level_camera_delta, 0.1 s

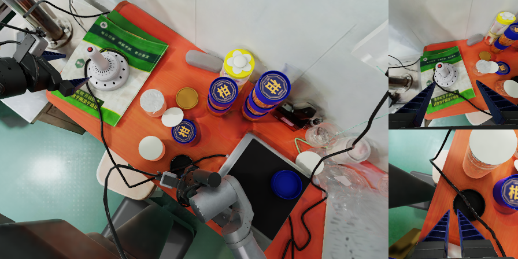R -45 840 -24, -42 90 12, 28 0 96, 20. L -348 627 302, 49 69 52, 73 0 -69, 103. Camera 885, 0 98 18, 100 0 0

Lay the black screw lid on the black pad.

R495514501500500500499 L500500500500500500501
